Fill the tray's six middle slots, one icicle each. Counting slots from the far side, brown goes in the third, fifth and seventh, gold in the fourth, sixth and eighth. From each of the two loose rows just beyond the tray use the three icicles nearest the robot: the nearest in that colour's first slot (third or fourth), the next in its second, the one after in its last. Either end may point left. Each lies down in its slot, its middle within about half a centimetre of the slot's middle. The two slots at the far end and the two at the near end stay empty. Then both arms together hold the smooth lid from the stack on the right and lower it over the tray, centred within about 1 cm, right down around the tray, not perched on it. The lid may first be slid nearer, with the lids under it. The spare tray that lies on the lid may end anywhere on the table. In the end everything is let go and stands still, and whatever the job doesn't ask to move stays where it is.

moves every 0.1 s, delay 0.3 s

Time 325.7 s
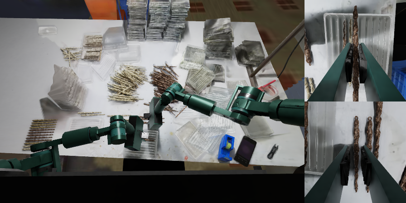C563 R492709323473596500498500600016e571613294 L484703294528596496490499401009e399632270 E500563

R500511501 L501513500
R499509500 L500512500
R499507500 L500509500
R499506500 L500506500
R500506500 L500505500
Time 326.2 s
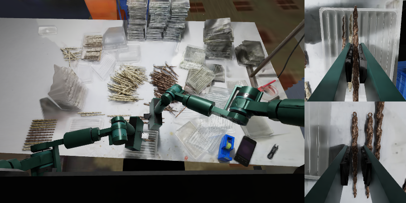C563 R492713323473596500498500600016e569612294 L484709295527596496490499400009e399632270 E500563

R500505500 L500505500
R499503500 L500504500
R499503500 L500503500
R500502501499500500484 L500502500500501500514
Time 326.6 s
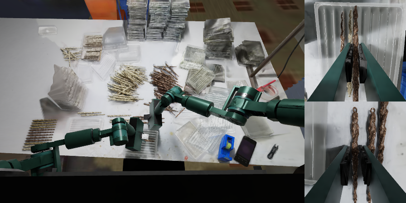C563 R492716323473596500498500600016e567611294 L484711295527596496490499400009e399632269 E500563

R500500501499500500484 L500501500500501500509
R499500500500500501492
R500500500500500500492
R501501500500500500492
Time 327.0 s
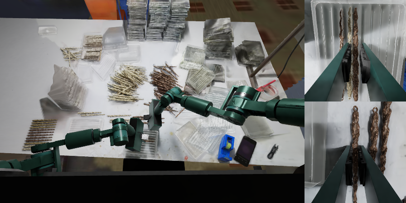C563 R491716323473596499498500600009e566610294 L484712295527596496489499401019e399632269 E500563

hold
R500489500 L500488500
R500476500 L500476500
R503466486500501500492 L475479503500498500500
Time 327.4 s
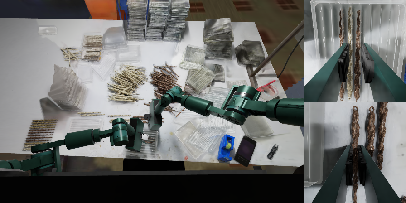C563 R491716324473596500498500600009e568611294 L484712295527596496489499401018e399632269 E500563

R505459472500503500492 L449485506500496500500
R503472457500503499492 L442490517500496501500
R497483447500503499492 L446491526500496501500
R487490445500503500492 L453494538500496501500
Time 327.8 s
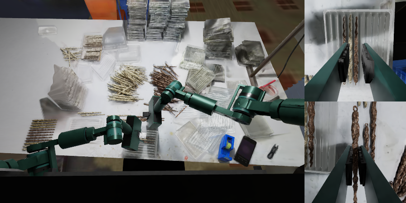C563 R491700319472596501502500600009e574615293 L475702295528596497491499400018e391632270 E500563

R480496446500504500492 L460496546500496500500
R464501460500504501492 L476501555500496500500
R452504473500503501492 L490506562500496500500
R471511485 L498511535
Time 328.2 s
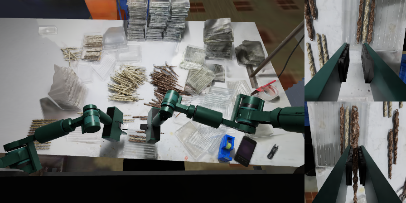C563 R487696297473596503508499600009e574620286 L454699310528596498497499400018e377630274 E500563

R492517495 L501517504
R501517500 L501516494
R500511500 L500511497
R500505499 L500505498
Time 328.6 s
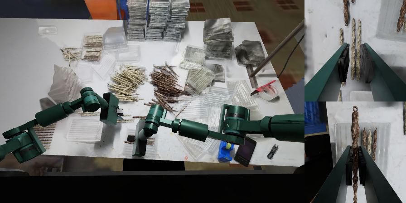C563 R475700289473596504511499599009e564618278 L451704326528596500501499400018e376627282 E500563

hold
hold
hold
hold
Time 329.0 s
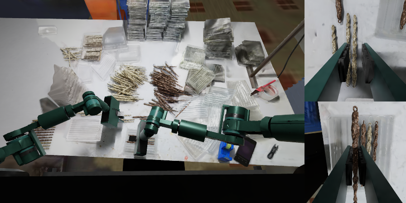C563 R475703290473596504511499599009e564618278 L451707325528596499501499400018e377627280 E500563

R500506496 L499507500500500500488
R500512493 L497514500500500500488
R500514495 L497514499
R500513499 L498512499
R500510500 L499509500
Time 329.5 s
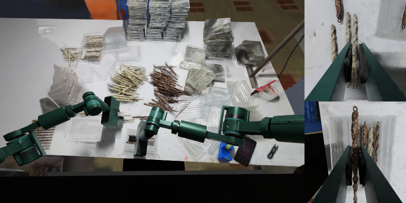C563 R475705288473596504511499599009e563619277 L450710325528596500501499400004e377627280 E500563

R500507500 L499506500
R500505499 L499504499
R500505500 L499504499
R500504500e497497504 L499503500
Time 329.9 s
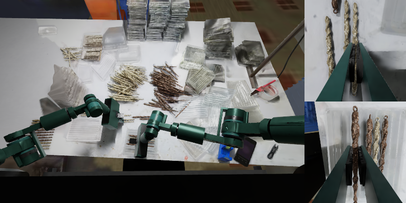C563 R475710288473596504511499599009e562619276 L449714325527596500501500400003e377628279 E500563

R500503500 L500503500
R500502500500499499514 L500502500
R500501500500499499508
L499502499
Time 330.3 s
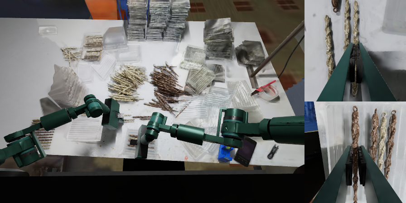C563 R475712286473596503511500599009e562618276 L450714325528596500501500400003e377628279 E500563

hold
hold
hold
hold
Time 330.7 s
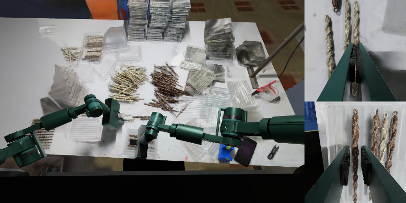C563 R475712287474596503510500600016e562618277 L450714325528596500501500400003e377628279 E500563

R500488500 L500501497
R500476500 L500501495
R518468500500503500483 L499502494
R534462498500506501483 L499502493
R550474497500507500493 L500501493
R557484496500506499500 L500501493
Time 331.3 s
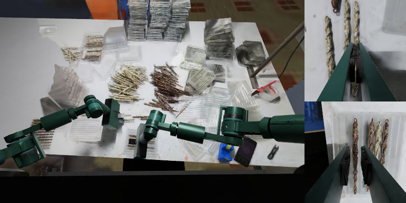C563 R476701287472596504512500599007e568620278 L450714325528596501500501400003e377628278 E500563

R560489496500506499500 L499497495
R560492496500507499500 L499493497
R561495496500507499500 L504485502500500500514
R561497496500506500500 L510479505500500500514
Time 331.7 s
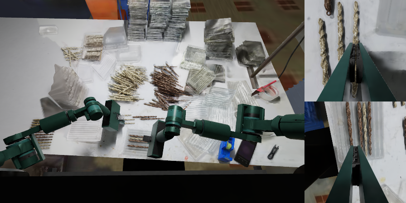C563 R499691287473596507523499597000e589626281 L451714322528596500500500400003e377629277 E500563

R562500496500506500500e559503487 L511484507500500500507
R562501496500507499500e559499485 L511490507
R561504495500507499500 L506499502
R560506496500506499500 L500507497
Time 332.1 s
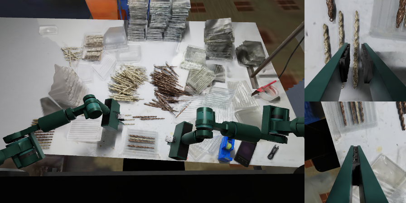C563 R525689284473596509532500595000e613628280 L452707323527596500500500400017e377628279 E500563

R535514498500504499500 L498508496
R510521499 L499507497
R500516499 L500504499
R500511500
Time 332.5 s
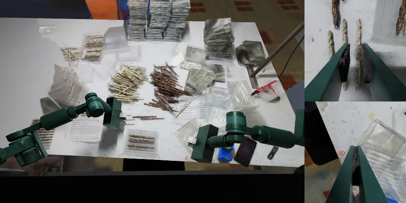C563 R547692283476596512540499592000e633626275 L454708323528596499500499400017e379628279 E500563

R500505500e502498504
Re502498505
hold
hold
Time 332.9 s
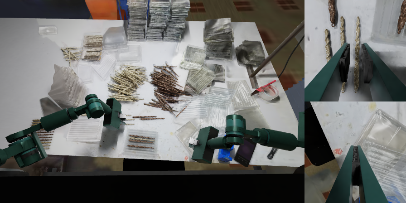C563 R547697282476596511541499591000e635625274 L453709322528596499501499400017e378628279 E500563

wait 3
R503508503 L499506498
R507516505 L498511496500501500500
R505519503 L499511497
R501519501 L500510499
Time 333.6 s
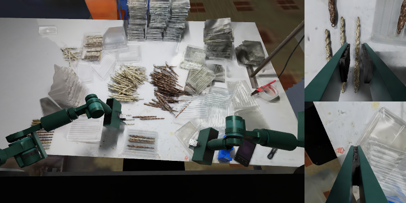C563 R547698282475596511540500592000e636625274 L453710322528596499501499400017e379628279 E500563

R500514499 L500508500
R500510499 L500506500
R499507500 L500505500
R500505500 L500505499
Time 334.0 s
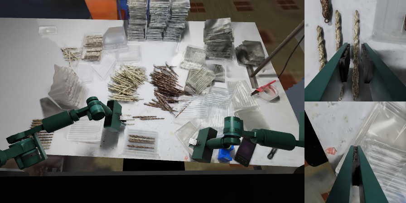C563 R549705284476596512541499591000e637625274 L453714322528596499500499400017e379629278 E500563

R500504500 L500505499
R500503500 L500503500
L500501500500500500484
L500501500500500500484
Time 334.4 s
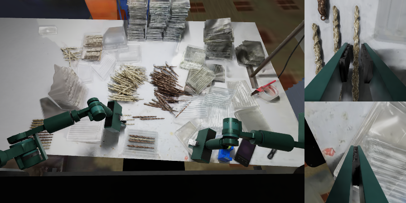C563 R549708284476596512540499591000e637625273 L453716321528596499500499400017e380629278 E500563

L500501500500500500493
L500501500500500500494
L499501500500500500494
R503501507 L499489500
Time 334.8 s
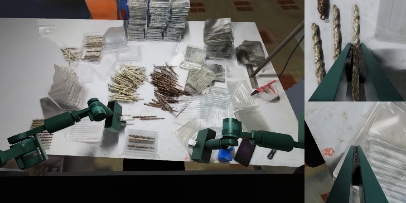C563 R549708284476596512540499591000e637625273 L453716322528596500500500400008e379629278 E500563

R507502514 L500477500
R508501517500502501500 L506466488500502500494
R507501518 L512459476500503500494
R508501522500506500500 L522469466500503500494
R509500526500511500500 L531481459500503500494
R511501528500514500500 L537490456500504500494
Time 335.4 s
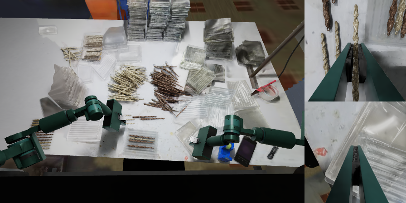C563 R551709289475596511542500591000e639623275 L456702316528596499497499400008e379629277 E500563

R513502529500515500500 L540495457500504500494
R516502529500516500500 L545500465500504500494
R518501529500518499500 L550504473500504500494
R517501526500517499500 L529512486
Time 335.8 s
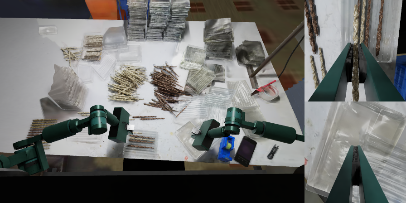C563 R556709302478596516559500581000e640622276 L471696298527596497492499400008e388631272 E500563

R516502522500516500500 L507518497
R511502514500510500500 L498516501
R507501508500503500500 L500510500
R502488503 L500506500
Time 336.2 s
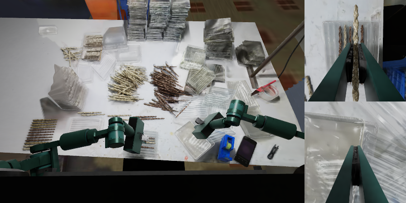C563 R562709314482596522578500563000e641622277 L485701291528596496489499401008e399632269 E500563

R498476499e502500500
R501469483499500499540e505499496
R506465469497500498540
R510475457496500497540
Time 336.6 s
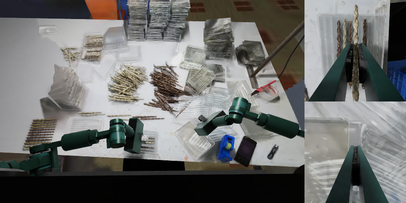C563 R564704315484596522580499560000e643621276 L484703291528596496489499401008e398632268 E500563

R512485450497500497540
R512492446497500498529
R512496446497500498518
R512501446497500497507
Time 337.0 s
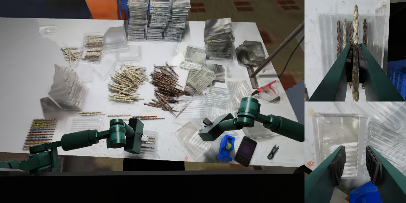C563 R567692298487597518580500560042e646621273 L484703291528596496489499401008e398632268 E500563

R512505447496500497500
R507513471
R502519494
R500516500
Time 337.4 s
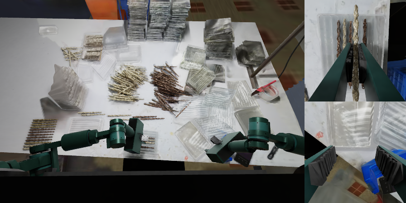C563 R573693273491599512581500559060e649621266 L484703291528596496489499401008e398632269 E500563

R500511500e500498508
R500505500e501497509
hold
hold
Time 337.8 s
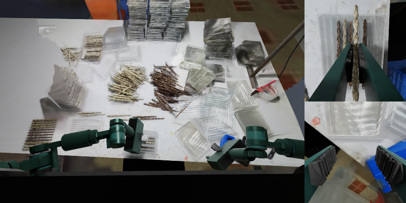C563 R574699272491599512580500560060e650620267 L484703291528596496489499401008e398632268 E500563

hold
L488506485
L476512471
L479514476
L487514485
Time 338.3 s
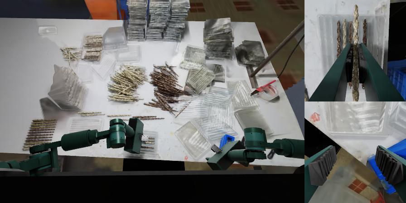C563 R573699272491599512580500560060e650620268 L483704289528596497488500401008e396633266 E500563

L495511494
L499508499
L500506501
L500504502
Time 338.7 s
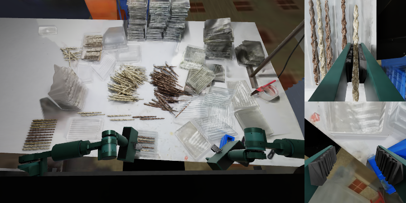C563 R573699272491599512580500560060e650620268 L477710281528596496488499401008e390634261 E500563

L500502503
L501501505
L501500506
L501500506
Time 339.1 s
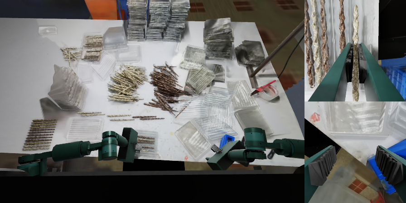C563 R573699272491599512580500560060e650620268 L476711282527596496489499401008e390634261 E500563

L500500505
L500500505
L502494506
L504487506
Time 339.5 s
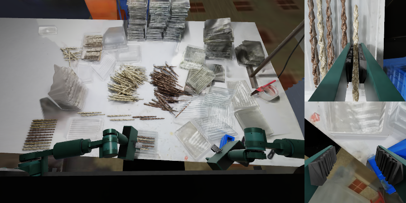C563 R573699272491599512580500560060e650620268 L476711284527596496489499401008e391634262 E500563

L512480515
L521475523
L517487516
L509500505
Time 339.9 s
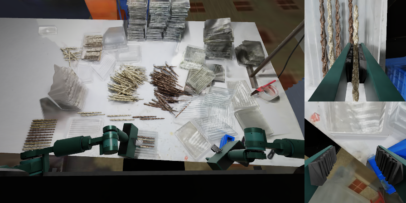C563 R573699272491599512580500560060e650620268 L478707288526596496489499401008e393633265 E500563

L503507498
L501509496
L500505498
hold
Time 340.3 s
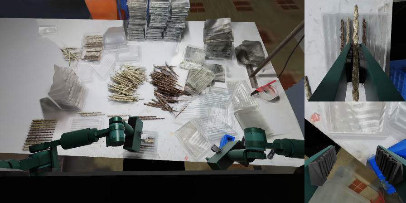C563 R573699272491599512580500560060e650620268 L484704293527596497489500401008e398632269 E500563

hold
hold
L501505499
L502510498
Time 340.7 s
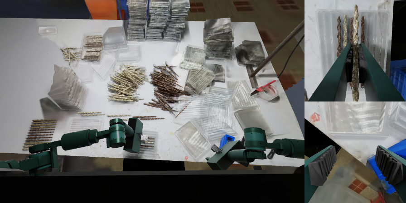C563 R573699272491599512580500560060e650620268 L483705292527596496489499401008e398632269 E500563

L501509499
L500507499
L500507500
L500507500
L501505500
